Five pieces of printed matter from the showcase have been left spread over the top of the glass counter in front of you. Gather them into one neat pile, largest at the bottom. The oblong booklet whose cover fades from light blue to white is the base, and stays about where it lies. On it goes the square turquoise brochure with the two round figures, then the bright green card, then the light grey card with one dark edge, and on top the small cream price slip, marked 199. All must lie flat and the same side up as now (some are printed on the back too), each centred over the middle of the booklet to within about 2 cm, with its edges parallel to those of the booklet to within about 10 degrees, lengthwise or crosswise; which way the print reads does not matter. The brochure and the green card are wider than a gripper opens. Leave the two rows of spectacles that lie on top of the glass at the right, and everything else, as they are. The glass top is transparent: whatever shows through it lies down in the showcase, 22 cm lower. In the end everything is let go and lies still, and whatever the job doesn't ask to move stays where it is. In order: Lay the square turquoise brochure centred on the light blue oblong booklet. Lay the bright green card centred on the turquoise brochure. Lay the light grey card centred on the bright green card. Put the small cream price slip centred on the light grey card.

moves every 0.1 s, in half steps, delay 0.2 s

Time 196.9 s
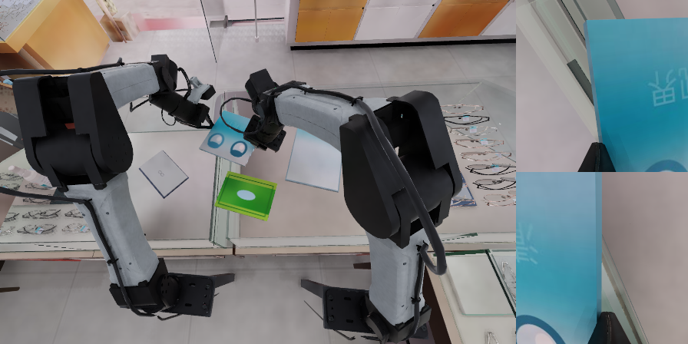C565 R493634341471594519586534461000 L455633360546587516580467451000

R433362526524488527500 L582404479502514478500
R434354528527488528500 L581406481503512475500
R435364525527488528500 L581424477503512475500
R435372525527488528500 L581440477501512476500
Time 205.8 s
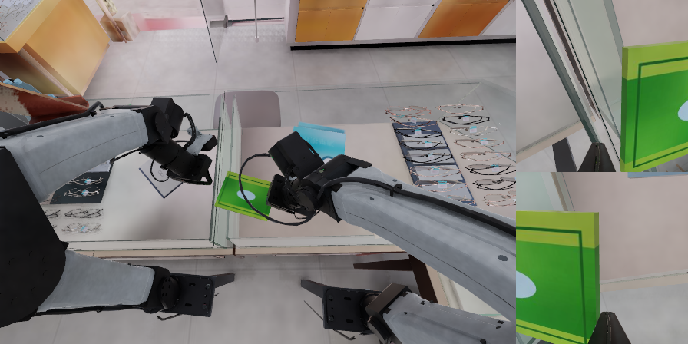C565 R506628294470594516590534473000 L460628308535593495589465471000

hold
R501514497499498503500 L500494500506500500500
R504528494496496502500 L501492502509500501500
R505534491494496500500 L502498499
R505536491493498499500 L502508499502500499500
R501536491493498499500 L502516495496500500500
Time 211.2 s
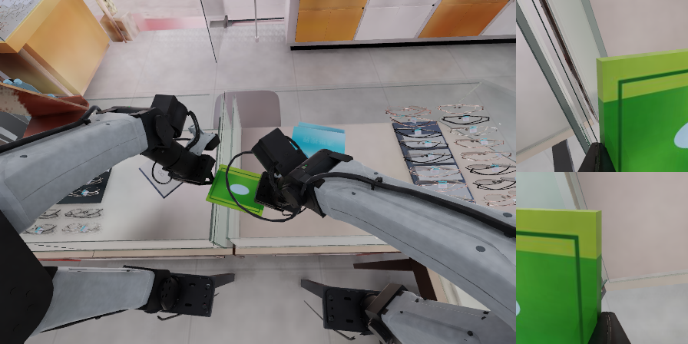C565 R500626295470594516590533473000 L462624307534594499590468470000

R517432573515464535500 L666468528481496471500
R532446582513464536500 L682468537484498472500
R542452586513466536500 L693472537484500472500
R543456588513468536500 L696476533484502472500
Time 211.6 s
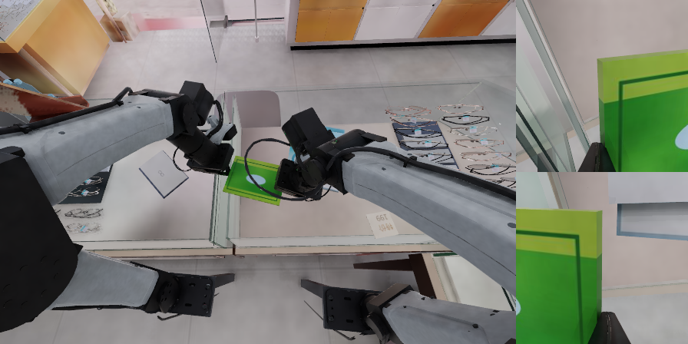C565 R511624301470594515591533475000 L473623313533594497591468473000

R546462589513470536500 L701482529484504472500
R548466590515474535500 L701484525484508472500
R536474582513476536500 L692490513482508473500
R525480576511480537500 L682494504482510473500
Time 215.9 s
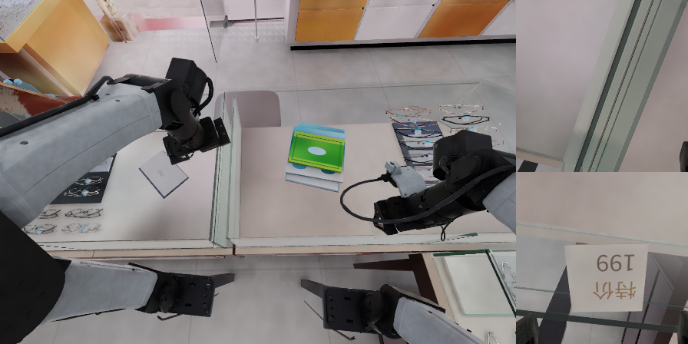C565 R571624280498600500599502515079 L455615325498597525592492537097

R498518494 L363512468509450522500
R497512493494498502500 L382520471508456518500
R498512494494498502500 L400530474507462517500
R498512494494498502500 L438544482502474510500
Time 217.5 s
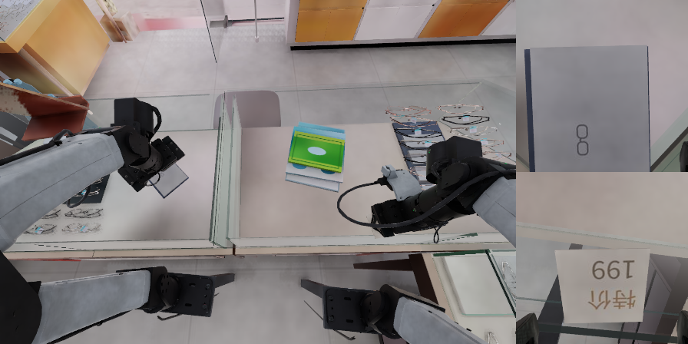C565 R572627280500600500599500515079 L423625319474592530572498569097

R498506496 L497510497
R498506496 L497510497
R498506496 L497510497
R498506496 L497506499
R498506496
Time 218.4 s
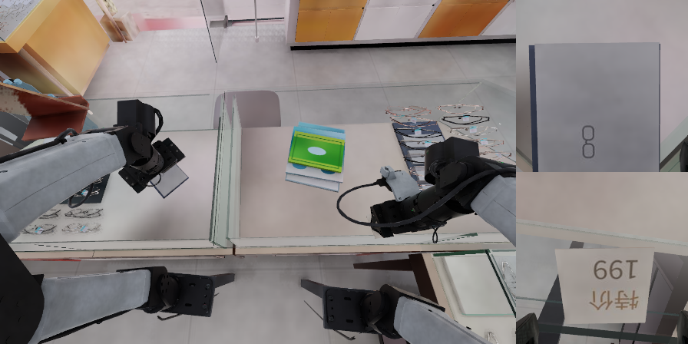C565 R572628279499600498599501515079 L422627318472592527571501570097

L502498504
L502498504
L500496504
L499496503
L500496504
L502496504
L502496504
L502508499
L502522495499500498500
L502530495
L505536491
L506530493
L504526494
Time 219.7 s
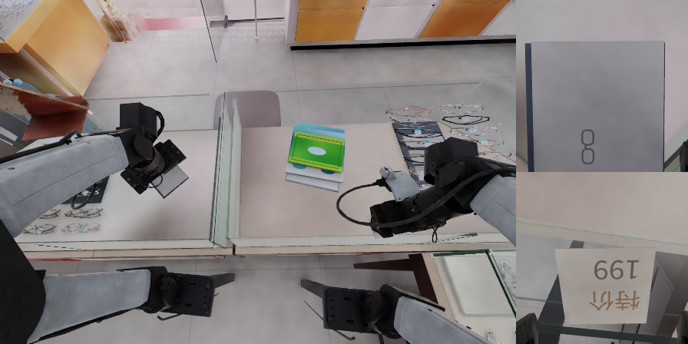C565 R571628279499600498599502515079 L422629318472592527571500571097

L506524493
L507526491497502497500
L508526484494502496500
L509528481491502495500
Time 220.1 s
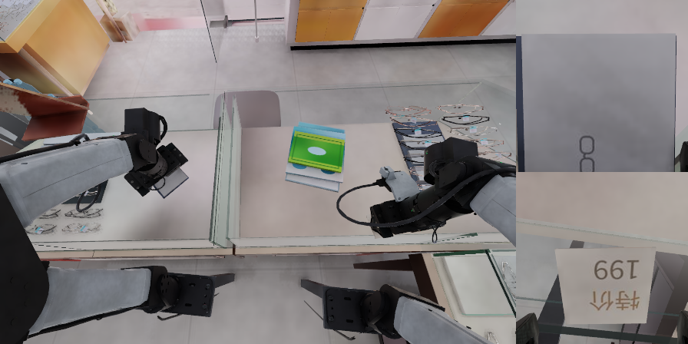C565 R571628279499600498599502515079 L422633318472592527571501571097

L510528478491502495495
L510528478491502495495
L509528479490502496492
L508526477490502496492
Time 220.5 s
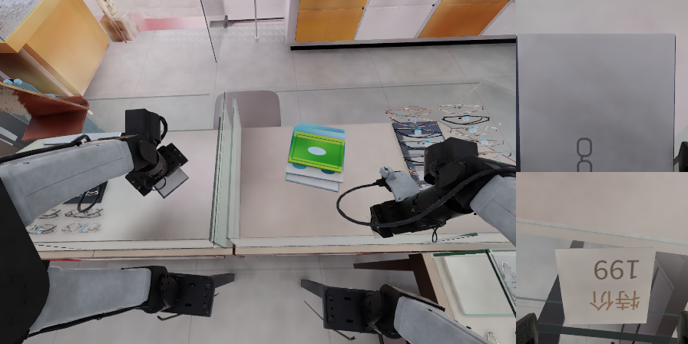C565 R571628279499600498599502515079 L422633318473592528570500571095

L508526477490502496492
L510526476490502496492
L510526476490502496492
L510526476490502496492
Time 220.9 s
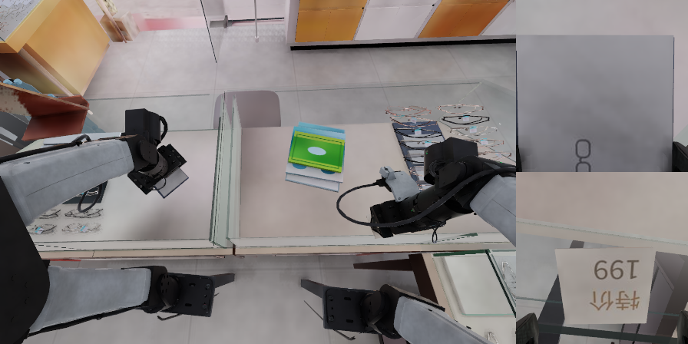C565 R571628279499600498599502515079 L422633318472592528570499571085

L510526476490502496495
L510526476490502496495
L510526476490502496506
L510526476490502496500
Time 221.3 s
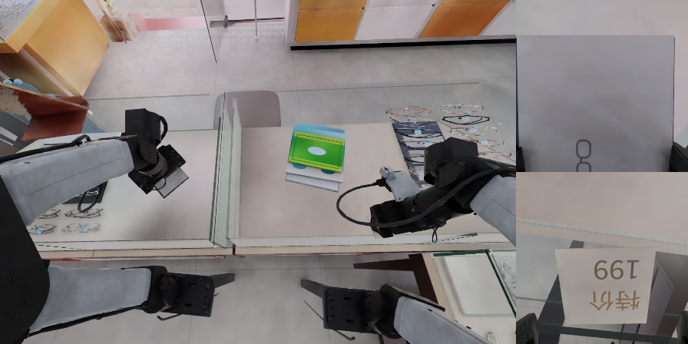C565 R571628279499600498599502515079 L422633318472592528570499571081

L510526476490502496500
L510526476490502496500
L510526476490502496500
L510526476490502496500
L508526477490502496500
L510526476490502496500
L503494501500502500500
L498462527510502504500
L506442530515502505500
L511422532517504504500
L537408537520508502500
L559402543522512502500
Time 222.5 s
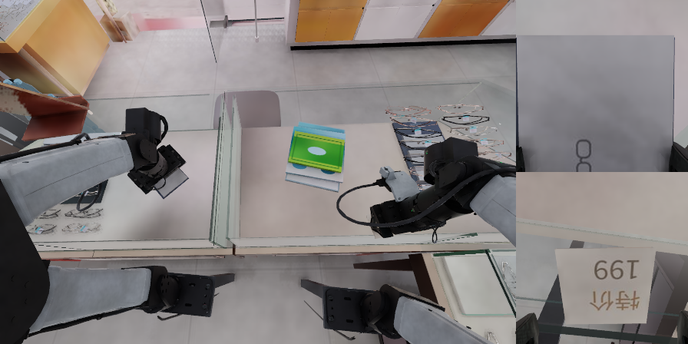C565 R571628279499600498599502515079 L422633318472592526570501571081

L593410541520522500500
L615418537517526499500
L628438536513530499500
L632454536508530499500
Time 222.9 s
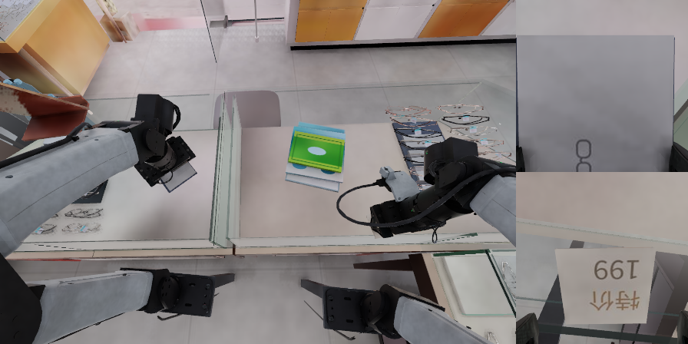C565 R571628279499600498599502515079 L432624319474592530576501565081

L633464533508532499500
L634470531506534500500
L635466528508534499500
L637464532508534499500
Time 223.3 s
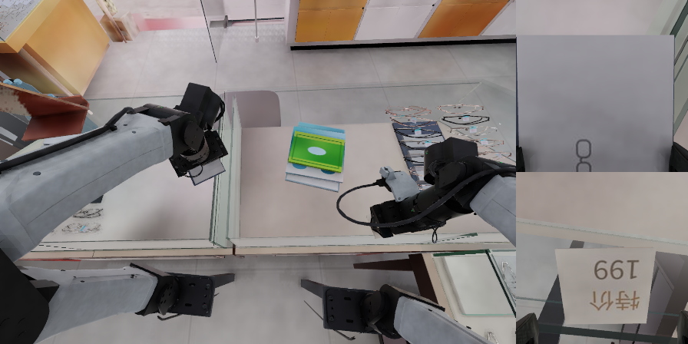C565 R571628279499600498599502515079 L457619322482592534589501545081

L640468528507536497500
L642472528507536497500
L643476525505538496500
L646480524505540496500
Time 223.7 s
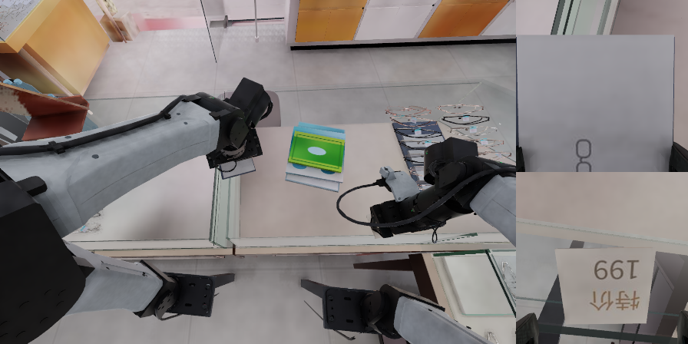C565 R571628279499600498599502515079 L476618325488592537596501527081

L646482522505542496500
L648484518502544495500
L650488516502544495500
L650492516502544495500
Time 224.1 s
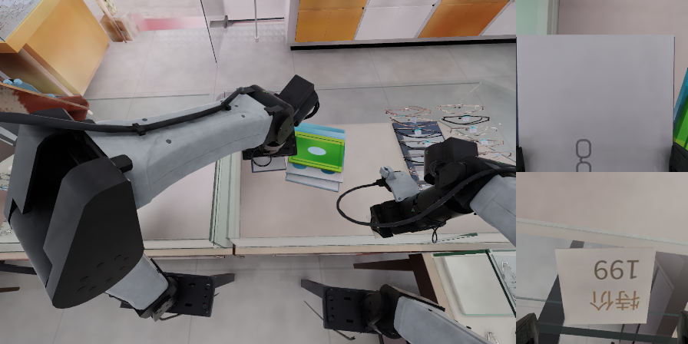C565 R571628279499600498599502515079 L502618328497592539600501506081

L635496513502542495500
L623498514502538495500
L602500512502530495500
L589500511502526495500
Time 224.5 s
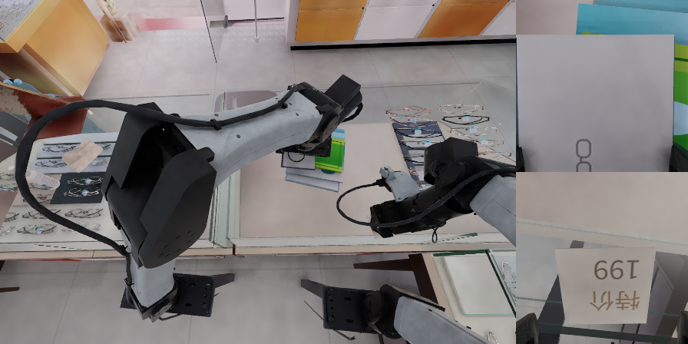C565 R571628279499600498599502515079 L523620331505592538599501486081

L570504506502518495500
L557508507504514494500
L532518500502510495500
L517526495501508497500
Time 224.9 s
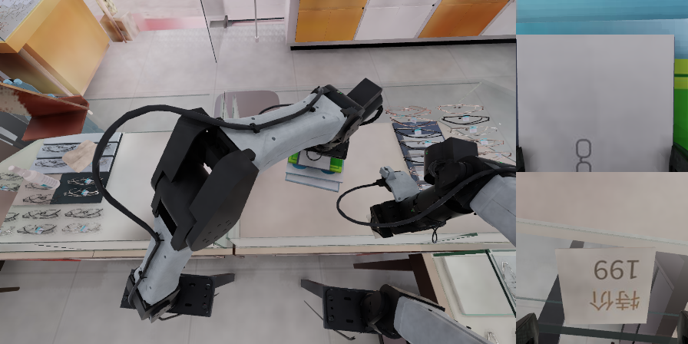C565 R571628279499600498599502515079 L534624332508593537597501476081

L509530490497506499500
L504536483493506503500
L505528487494506502500
L505528487494506502500
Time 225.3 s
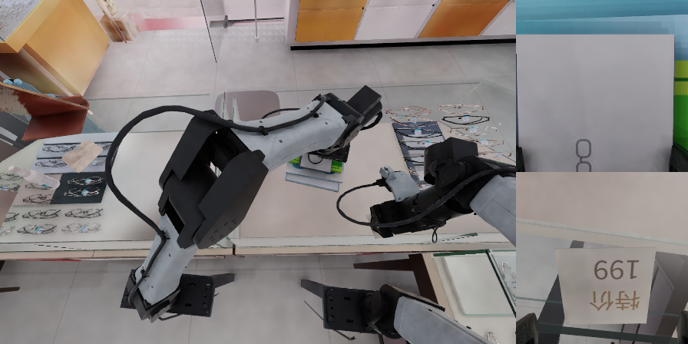C565 R571628279499600498599502515079 L536627332509592538597500475081

L505528485494506502500
L505528487494506502500
L505528485494506502500
L505528485494506502500
L505528485494506502500
L505528485494506502500
R500510500 L515486494500508496514
R497520499501502502500 L526444504505510487509
R497526497 L528440504505510487500
R496524495 L528434504507508486500
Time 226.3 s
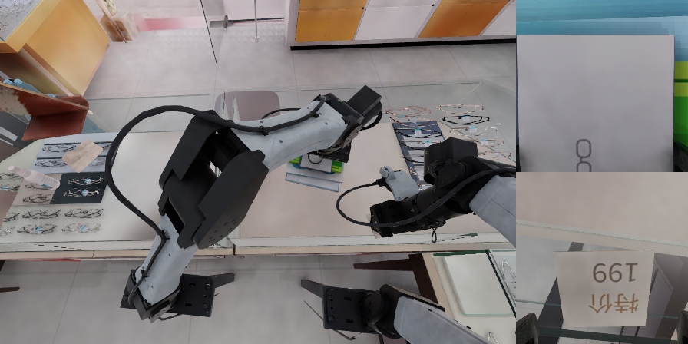C565 R572629280499600499599501515079 L536627333510592538597500475089

R497522499 L526424506509506485508
R497520499 L525418507509506485508
R497516497 L526402506509506485500
R496514495 L526388504508508484500
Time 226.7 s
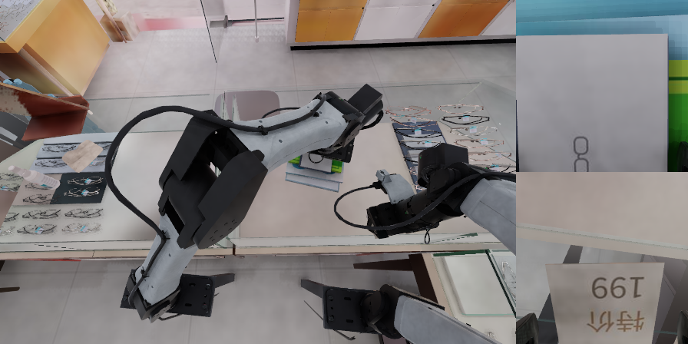C565 R572633280499600499599501515079 L536626332510592537597500474096

R495512493497502503500 L500392494503510486500
R494512492 L470400484498510490500
R493514488495502504500 L438406472494512492500
R492516486493502503500 L413418463493512494500
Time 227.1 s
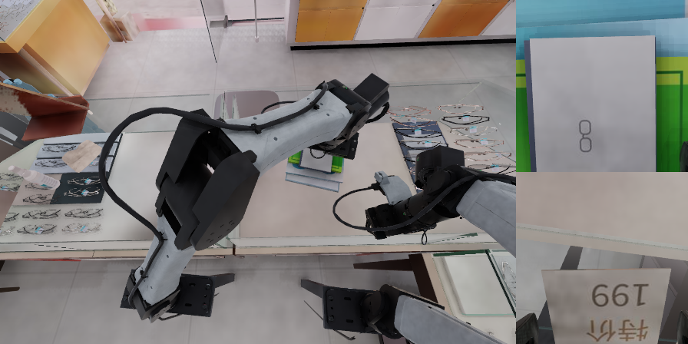C565 R572634279499600498599501515079 L536620331510593535596500472097

R492516486493502503495 L391432457491512495500
R492516486493502503495 L385440453491514495500
R494516485493502503492 L380448450491514495500
R494516485493502503492 L380454450491516495500
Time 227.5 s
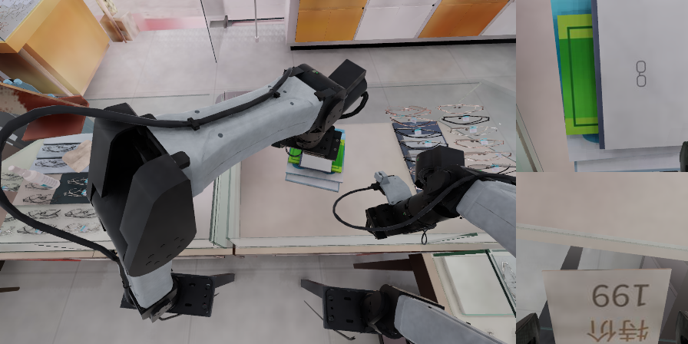C565 R571634279499600499599501515076 L520612324509595529595500470097

R493516483493502503492 L379460449491516495500
R493514483493502503492 L379466449491514495500
R493514483491502504492 L392474454492512497500
R493514483491502504492 L403480460493510499500
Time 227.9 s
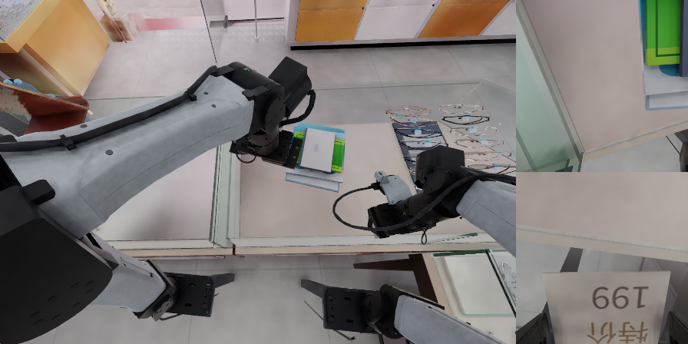C565 R571634280499600499599501515065 L496608317507597522595500468097

R495514483491502504492 L426486468496508500500
R495514483493502503492 L437490474497504499500
R493514483493502503495 L457490481499502498500
R492514482491502504495 L466490486501498497500
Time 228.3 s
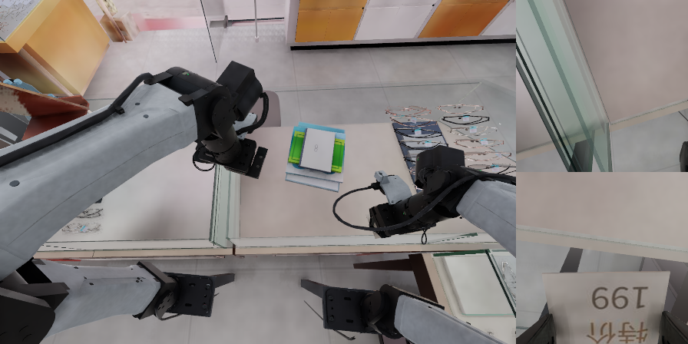C565 R571634280499600499599501515059 L479608310504599515595501469097

R493514483491502504506 L484488492
R493514483493502503500 L493486494504502494500
R493514483493500503500 L499484498504504494500
R492514482491502504500 L501482497504504494500
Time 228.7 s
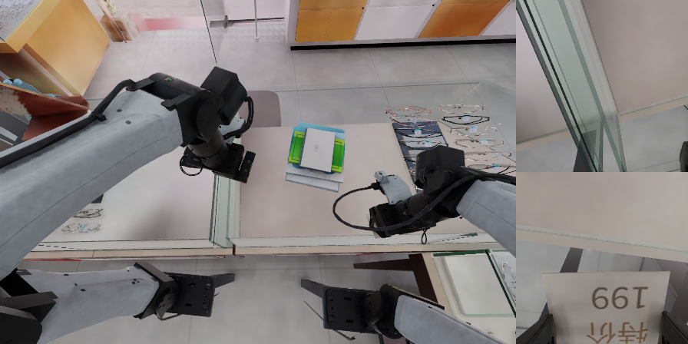C565 R571634280499600499599501515059 L474609308502599513596502471097

R493514483491502504500 L502482499504504494500
R493514483493502503500 L502482499504502494500
R493514483493502503500 L502482499506502493500
R493514483491502504500 L503482501506502493500
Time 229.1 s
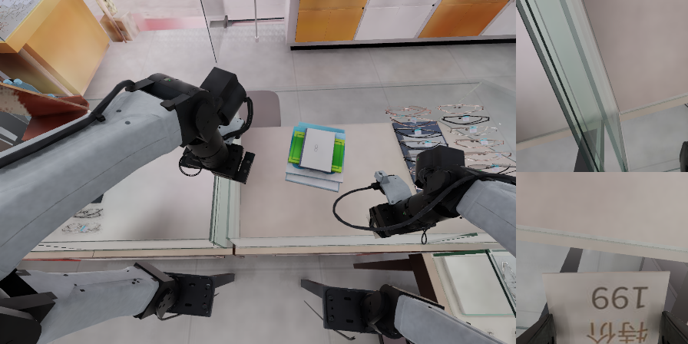C565 R571634280499600499599501515059 L473609308502599513595502470097

R493514483491502504500 L503482501506502493500
R493514483493502503500 L503482501506502493500
R493514483493502503500 L503482501506502493500
R493514483491502504500 L503482501506502493500
R493514483491502504500 L504486498504504494500
R493514483493502503500 L504492498
R493514483493502503500 L504498498
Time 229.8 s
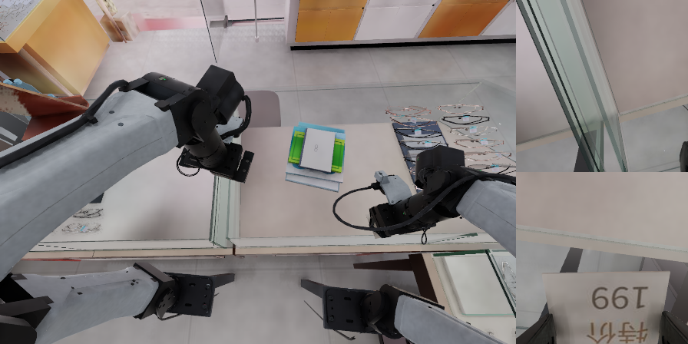C565 R571634280499600499599501515059 L473608308503599514595501470097

R495514483491502504500 L502500499
R495514483491502504500
R500496500498504501500
R508480518503504497500
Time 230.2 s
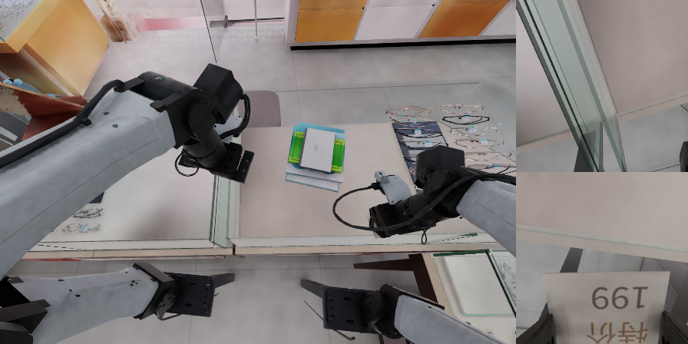C565 R571634280499600499599501515059 L473607308504599515595501469097

R506460526507508497500
R505438533511512495500
R491426547511522495500
R479420559509528496500
R463422583508536499500
R450428599506542500500
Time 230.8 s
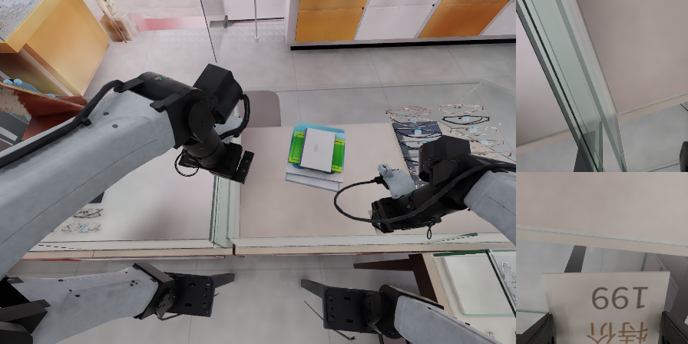C565 R570628282499600498599502511059 L473607308505599514595500469097

R438442610504542500500
R430452614504540500500
R429464616506540500500
R429472616506540500500
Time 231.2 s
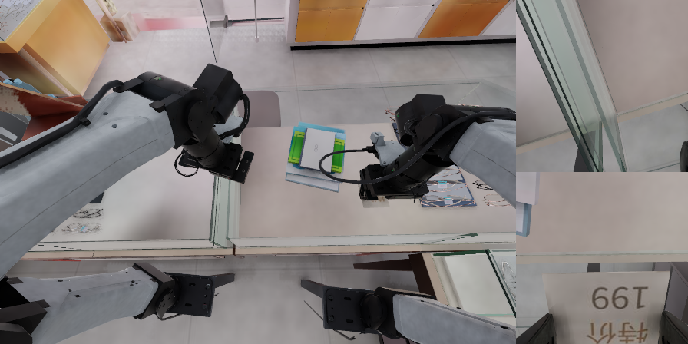C565 R561618296499600498600501498059 L473607308505599514595500469097

R428482614504538500500
R427488615504536500500
R433496604504530500500
R440502594504526500500
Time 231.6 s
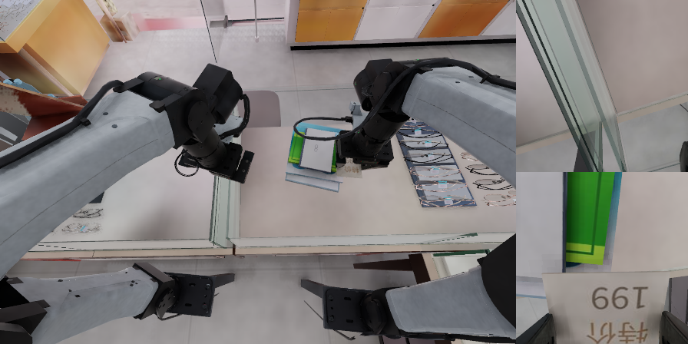C565 R549616315499600498599501484059 L473607308505599515595500469097

R452508576504520500500
R458514565504516500500
R472524542503510501500
R481530527502506499500
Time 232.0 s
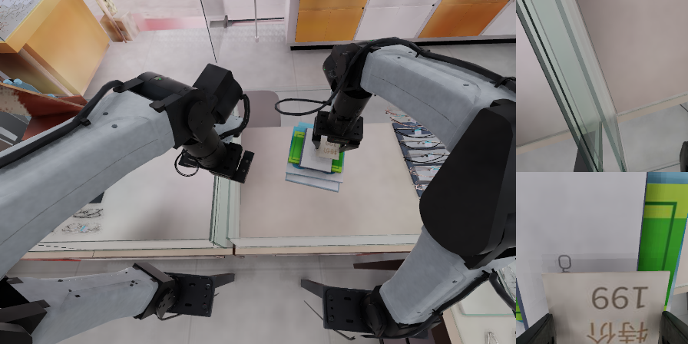C565 R540619329499600498597501474059 L473607308505599515595500469097

R488528514500502500500
R491528504
R495528498497500499500
R496530491493502499500
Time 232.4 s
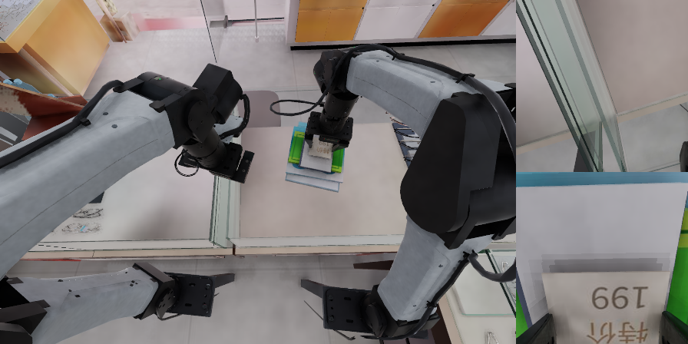C565 R538624332499600498596500472059 L473607308505599515595500469097

R495522493
R496518495
R496518495
R495518493
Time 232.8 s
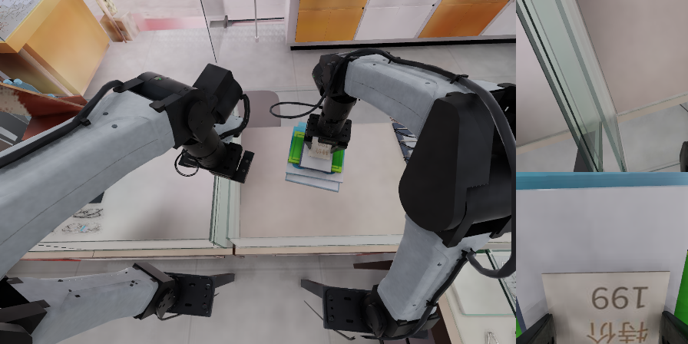C565 R538626332499600498596500472059 L473607308505599515595500469097

R495518493
R495518493
R495518493
R495518493
R496516495
R498490501503502501514
R499464509510502502507
R498458512512502502500
R499452513512500502500
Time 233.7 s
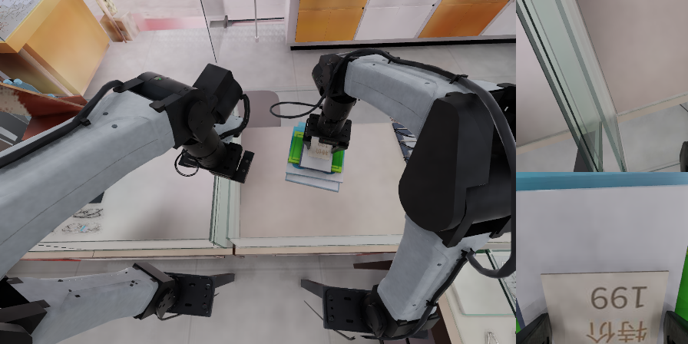C565 R538626332499600498596500471066 L473607308505599515595500469097

R499446518514500503500
R498438522516500502500
R498426520516500502510
R498414522516498502510
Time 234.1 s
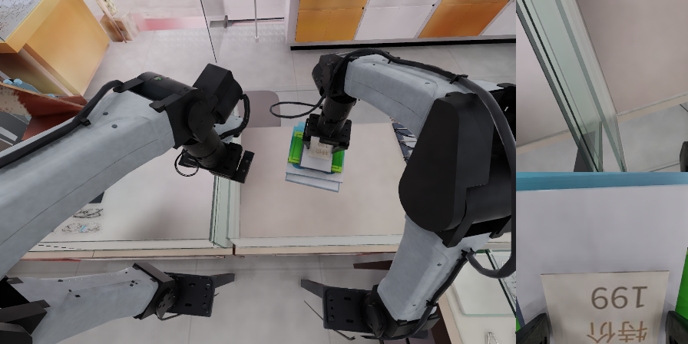C565 R538626332499600498596500471066 L473607308505599515595500469097

R518410506515498500505
R538410488516498498500
R566410470518496497500
R593418457520496496500
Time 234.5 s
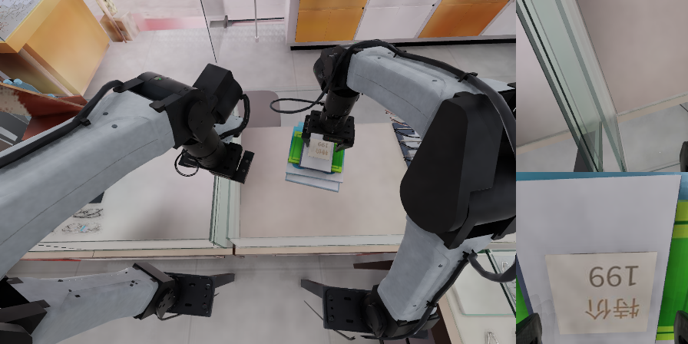C565 R538621331499600497596500472075 L473607308505599515595500469097

R613432444519496494500
R617442438519494494500
R618450436519492494500
R618454434519490494500
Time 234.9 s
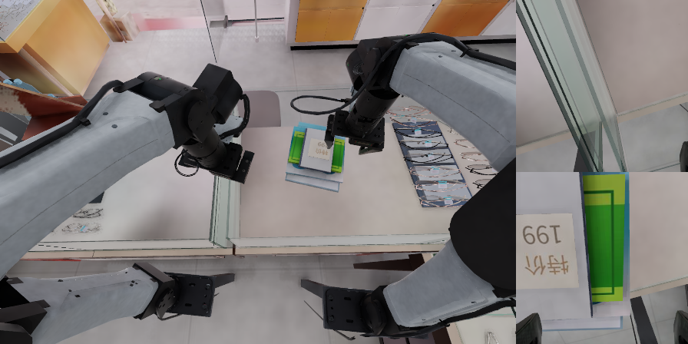C565 R551613322500600502596501471075 L473607308505599515595500469097

R615458433519492494500
R609462435520492496500
R597468442516494498500
R585474449514494496500
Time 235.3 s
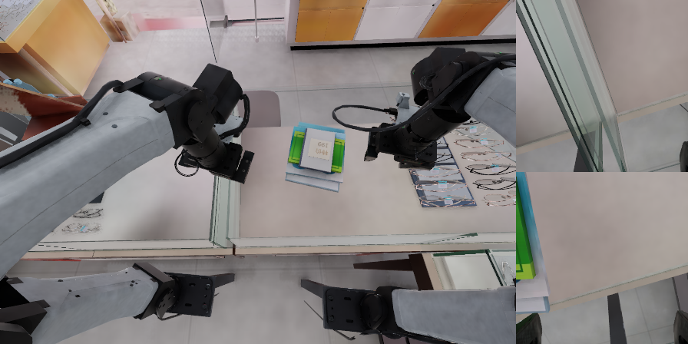C565 R571610311502600509595501469075 L473607308505599515595500469097

R566480462512496497500
R555482466510496498500
R540482477508500499500
R530482483508502499500
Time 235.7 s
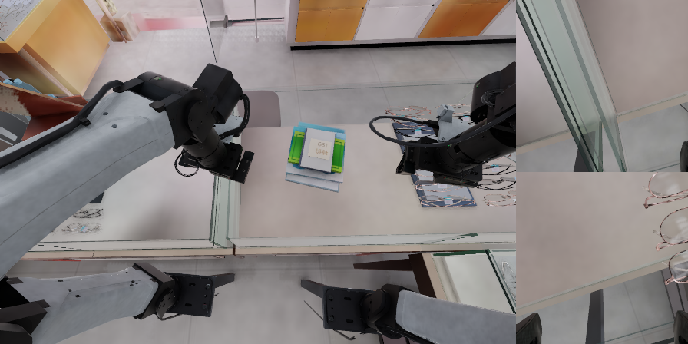C565 R585609302503599512594501467075 L473607308505599515595500469097

R517480493508500499500
R509480496508500499500
R506480498508500499500
R504480498508500499500
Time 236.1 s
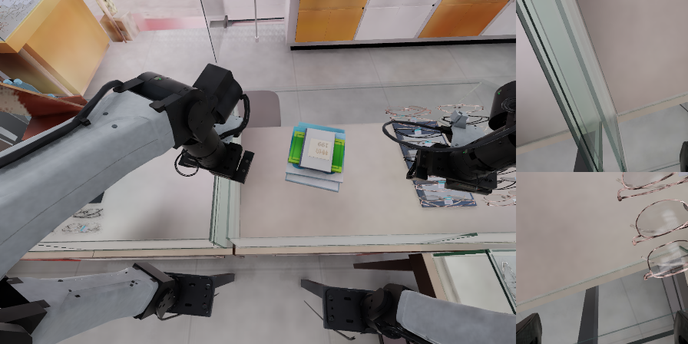C565 R589610300503599511594501466075 L473607308505599515595500469097

R504480498508500499500
R506480500508500499500
R506480500508500499500
R504480500508500499500
R504480500510500498500
R504480500508500499500
R504478498508500499500
R504478498508500499500
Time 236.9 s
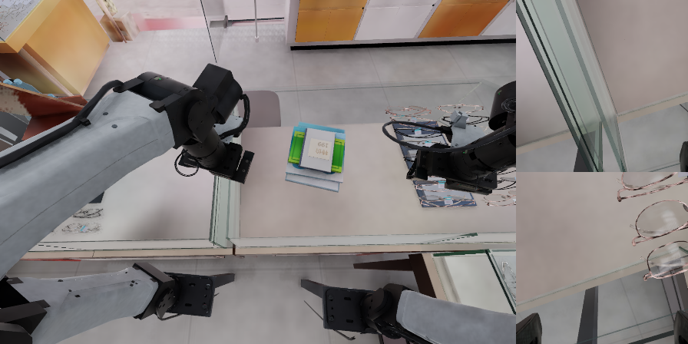C565 R589610300503599511594501466075 L473607308505599515595500469097

R504478498508500499500
R504478498508500499500
R504478498508500499500
R504478498508500499500
R504480498508500499500
R502486499
R500492500
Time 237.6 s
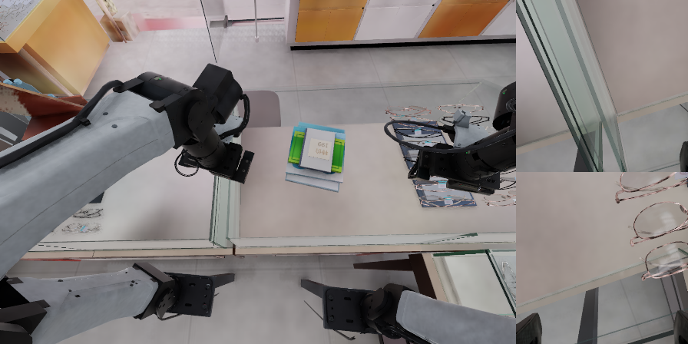C565 R590608300504599513594501466075 L473607308505599515595500469097

hold
hold
hold
hold
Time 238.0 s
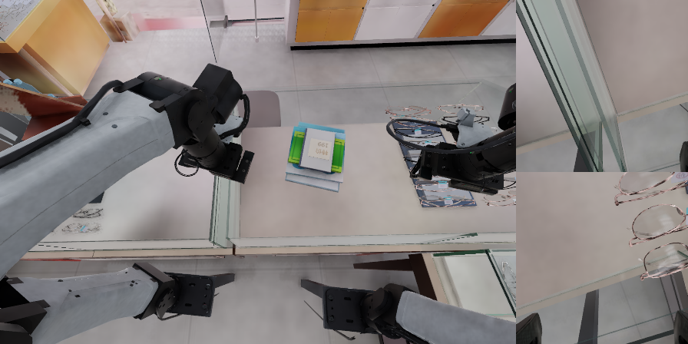C565 R590607300504599515594501466075 L473607308505599515595500469097

hold
hold
hold
hold
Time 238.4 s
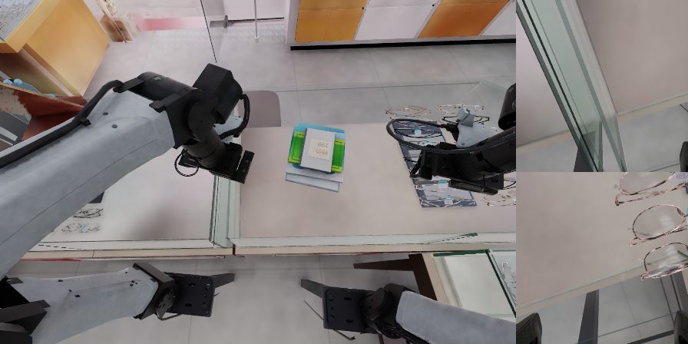C565 R590607300504599515594502466075 L473607308505599515595500469097

hold
hold
hold
hold
